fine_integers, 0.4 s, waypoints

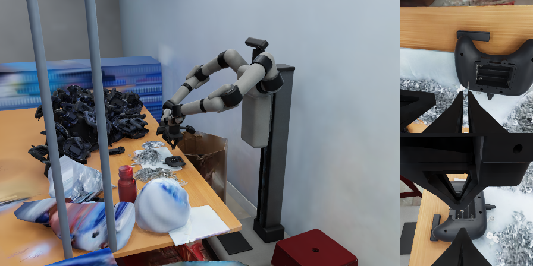R 425 -112 94, 1 82 -58, 100 -1 1, 0. L 421 -68 93, 1 -23 -97, 2 97 -23, 5. Camera 933 1689 832, -33 -88 -34, -94 35 0
42520,-11191,9391,-16535,-16482,-8623,0,42055,-6762,9269,237,31136,-3556,470

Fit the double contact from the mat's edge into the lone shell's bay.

42267,-8535,7214,-16518,-16327,-8725,0,42346,-3753,8020,208,31310,-940,0
